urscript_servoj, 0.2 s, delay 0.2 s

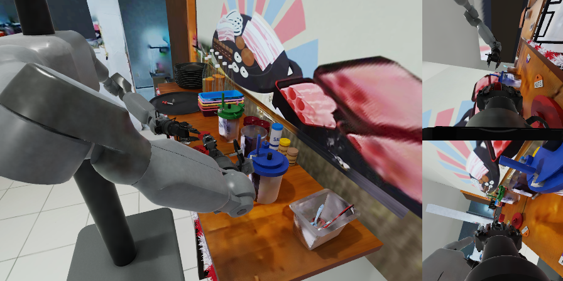R joints 36 24 -110 83 118 -29 -69, 437 -164 197, 8 99 -12, 29 -14 -95, 41. L joints 36 -43 40 -98 46 -8 -33, 435 -44 145, 49 -85 17, -3 -22 -98, 26. Camera 266 -771 590, 25 81 -53, 96 -29 -1
servoj([0.6292, 0.4110, -1.9123, 1.4452, 2.0599, -0.5144, -1.2013]) # right
rq_move(139) # right
servoj([0.6364, -0.7512, 0.7042, -1.7096, 0.8098, -0.1311, -0.5743]) # left
rq_move(181) # left

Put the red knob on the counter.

servoj([0.6568, 0.4189, -1.9530, 1.4397, 2.0675, -0.5062, -1.2102]) # right
rq_move(137) # right
servoj([0.6533, -0.8319, 0.6411, -1.7823, 0.3994, -0.1017, -0.2610]) # left
rq_move(255) # left
